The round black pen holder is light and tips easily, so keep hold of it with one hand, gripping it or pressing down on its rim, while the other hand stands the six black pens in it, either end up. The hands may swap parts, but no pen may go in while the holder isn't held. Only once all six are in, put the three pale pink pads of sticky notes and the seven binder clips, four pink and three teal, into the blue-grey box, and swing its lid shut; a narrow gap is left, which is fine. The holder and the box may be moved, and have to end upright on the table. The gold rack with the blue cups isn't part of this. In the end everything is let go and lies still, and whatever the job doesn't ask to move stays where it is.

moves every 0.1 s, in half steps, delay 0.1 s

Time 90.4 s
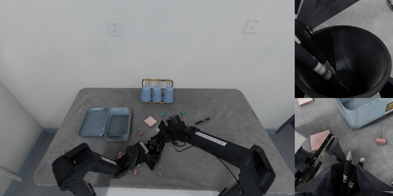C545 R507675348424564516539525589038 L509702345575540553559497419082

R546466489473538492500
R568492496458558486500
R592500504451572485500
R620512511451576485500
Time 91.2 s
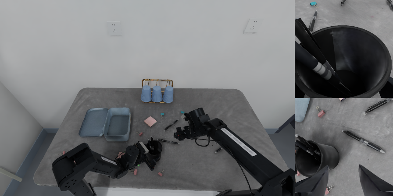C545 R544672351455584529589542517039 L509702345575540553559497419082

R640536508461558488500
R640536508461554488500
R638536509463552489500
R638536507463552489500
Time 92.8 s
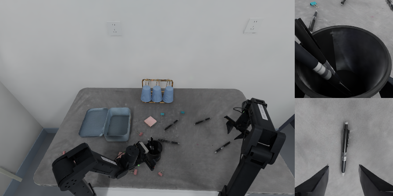C545 R618688361488599496554503416039 L509702345575540553559497419082

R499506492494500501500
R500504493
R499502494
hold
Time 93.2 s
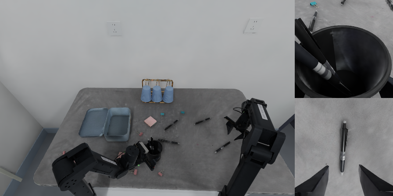C545 R618688360488599494553501415039 L509702345575540553559497419082

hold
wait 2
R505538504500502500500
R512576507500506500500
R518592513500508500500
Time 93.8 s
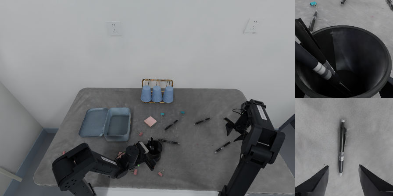C545 R618695359487599492553500415039 L509702345575540553559497419082

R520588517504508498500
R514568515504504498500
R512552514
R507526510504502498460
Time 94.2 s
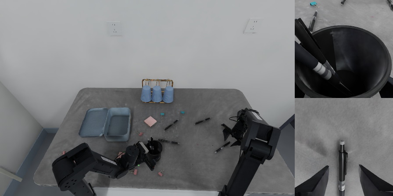C545 R620710361487599492551500414039 L509702345575540553559497419082

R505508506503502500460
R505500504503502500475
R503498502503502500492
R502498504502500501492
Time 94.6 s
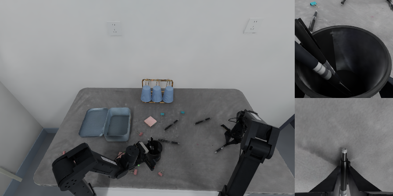C545 R621711361487599493550500413009 L509702345575540553559497419082

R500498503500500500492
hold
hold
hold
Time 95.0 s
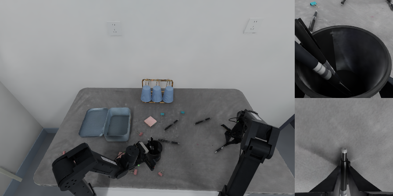C545 R621711362488599493550500413009 L509702345575540553559497419082

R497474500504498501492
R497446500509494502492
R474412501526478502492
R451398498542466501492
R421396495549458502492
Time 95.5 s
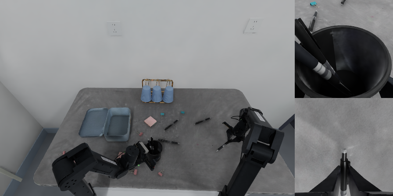C545 R617697360487599505558512419009 L509702345575540553559497419082

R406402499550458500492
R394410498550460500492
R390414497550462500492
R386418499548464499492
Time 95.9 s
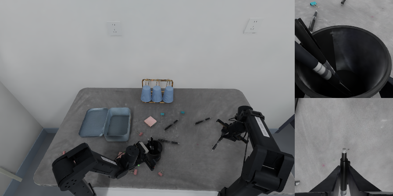C545 R597679357482593531575533443009 L509702345575540553559497419082

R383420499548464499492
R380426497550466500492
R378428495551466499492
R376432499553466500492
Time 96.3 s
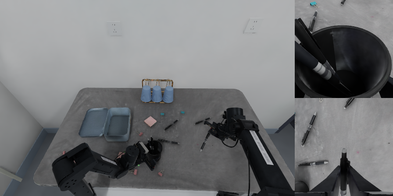C545 R573666354472581551586545475009 L509702345575540553559497419082

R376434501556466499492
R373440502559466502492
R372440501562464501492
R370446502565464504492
